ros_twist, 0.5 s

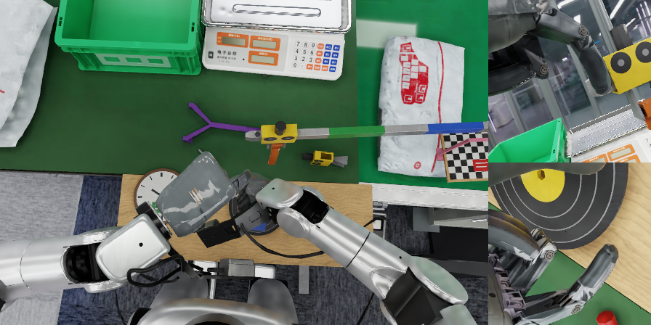R 285 15 38, -35 4 -94, 83 47 -29, 51, tips 73 124 118, 69 155 133, 26 100 80, 22 99 84, 8 124 87. L 297 9 280, 54 -28 -79, -52 62 -58, 66, tips 47 -114 133, 25 -156 151, -11 -109 87, -17 -112 85, -26 -133 88. Camera 209 -22 908, 20 2 -98, 9 -100 0

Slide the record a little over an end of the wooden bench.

right_twist: {linear: {x: 0.001, y: 0.001, z: -0.021}, angular: {x: 0.00, y: 0.00, z: 0.00}}
right_gripper: {position: 0.056}
right_thumb: {thumb_x: 0.000, thumb_y: 0.000, thumb_z: 0.000}
right_index: {index_x: 0.000, index_y: 0.000, index_z: 0.000}
right_middle: {middle_x: 0.000, middle_y: 0.000, middle_z: 0.000}
right_ring: {ring_x: 0.000, ring_y: 0.000, ring_z: 0.000}
right_little: {little_x: 0.000, little_y: 0.000, little_z: 0.000}
left_twist: {linear: {x: 0.000, y: 0.000, z: 0.000}, angular: {x: 0.00, y: 0.00, z: 0.00}}
left_gripper: {position: 0.070}
left_thumb: {thumb_x: 0.000, thumb_y: 0.000, thumb_z: 0.000}
left_index: {index_x: 0.000, index_y: 0.000, index_z: 0.000}
left_middle: {middle_x: 0.000, middle_y: 0.000, middle_z: 0.000}
left_ring: {ring_x: 0.000, ring_y: 0.000, ring_z: 0.000}
left_little: {little_x: 0.000, little_y: 0.000, little_z: 0.000}
